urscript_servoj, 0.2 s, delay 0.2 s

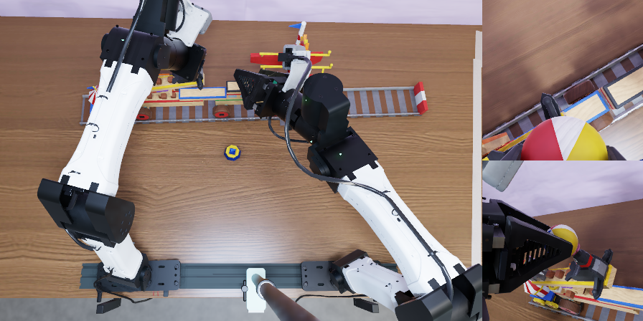R joints 26 78 63 -1 -13 36, 378 -14 338, 73 63 -26, 38 -69 -62, 70. L joints -16 110 113 -60 8 12, 459 108 274, 49 -28 -82, -48 -88 1, 39. Camera 40 21 912, 28 -2 -96, 0 -100 2
servoj([0.4589, 1.3542, 1.0996, -0.0183, -0.2339, 0.6272]) # right
rq_move(70) # right
servoj([-0.2723, 1.9208, 1.9750, -1.0532, 0.1418, 0.2091]) # left
rq_move(151) # left

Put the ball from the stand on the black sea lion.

servoj([-0.2685, 1.9138, 1.9379, -1.0147, 0.1434, 0.2131]) # left
rq_move(159) # left
